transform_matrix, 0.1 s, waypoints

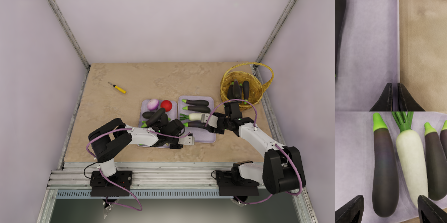R 266 -186 79, 39 47 -79, 92 -17 36, 59. L 193 -59 21, 18 -59 -79, -96 6 -27, 9. Camera -158 18 954, 49 1 -87, 0 -100 -1
right matrix: -0.037 0.919 0.392 0.266 0.866 -0.166 0.472 -0.186 0.499 0.357 -0.790 0.079; gripper: 0.059
left matrix: -0.209 -0.961 0.182 0.193 -0.805 0.063 -0.590 -0.059 0.555 -0.270 -0.787 0.021; gripper: 0.009

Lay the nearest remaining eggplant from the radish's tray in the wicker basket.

right matrix: -0.019 0.923 0.383 0.284 0.868 -0.175 0.465 -0.173 0.497 0.341 -0.798 0.045
left matrix: -0.198 -0.967 0.162 0.189 -0.815 0.071 -0.575 -0.053 0.545 -0.246 -0.802 0.015; gripper: 0.002
